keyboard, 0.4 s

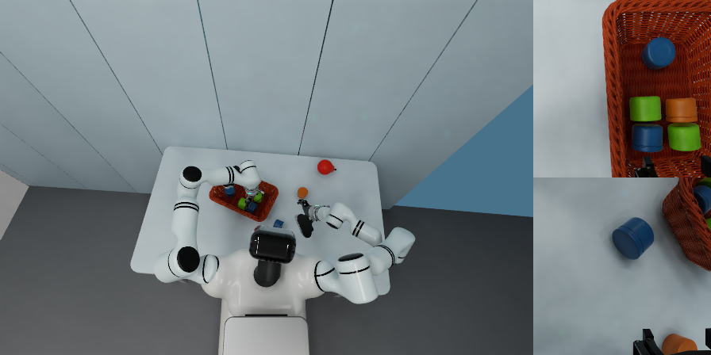R 189 1216 463, -23 88 41, -39 -47 79, 61. L -45 1182 500, 1 99 11, 48 -10 87, 58. Camera 1336, 2 89 46, 100 -2 0

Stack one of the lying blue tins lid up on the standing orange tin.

R> a13 r2 s26 k7 e11 j10 L> a13 w9 k3 j3 x1
